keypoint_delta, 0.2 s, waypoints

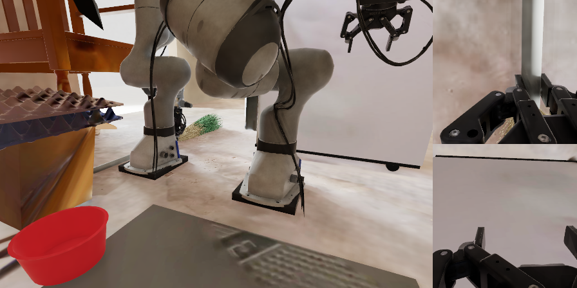R 430 -70 687, 20 88 42, -91 0 42, 87. L -222 315 1132, -7 99 -12, -87 0 49, 22. Camera 333, 0 29 96, 100 0 0

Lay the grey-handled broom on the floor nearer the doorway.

L502496504518500489480501510
